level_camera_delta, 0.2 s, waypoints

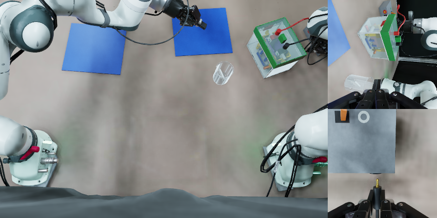R 679 1095 618, 0 100 0, 32 0 -95, 14. L 165 945 639, 87 36 -34, 34 -93 -12, 0. Camera 1146, 1 96 29, 100 -1 0

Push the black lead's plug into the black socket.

R502505504500500500486 L500500501500501501501
